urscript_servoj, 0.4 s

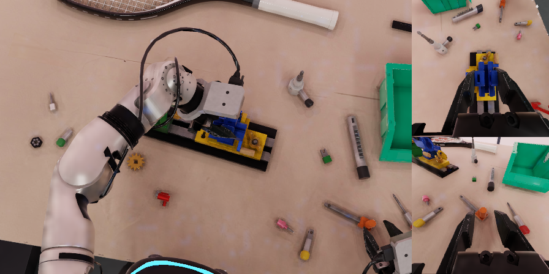R joints 22 -64 -2 9 50 -10 37, 236 -290 37, 76 43 -48, 50 -87 2, 35. L joints -83 30 -68 48 -36 11 -69, 350 -9 93, -5 -70 -71, -100 7 -1, 33. Camera 81 -19 936, 27 6 -96, 22 -98 0
servoj([0.3754, -1.1183, -0.0267, 0.1561, 0.8754, -0.1722, 0.6534]) # right
rq_move(147) # right
servoj([-1.4438, 0.5190, -1.1782, 0.8318, -0.6254, 0.1906, -1.1985]) # left
rq_move(152) # left

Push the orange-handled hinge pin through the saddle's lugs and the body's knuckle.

servoj([0.3019, -1.0859, 0.0253, 0.1896, 0.8444, -0.1579, 0.6448]) # right
rq_move(145) # right
rq_move(255) # left
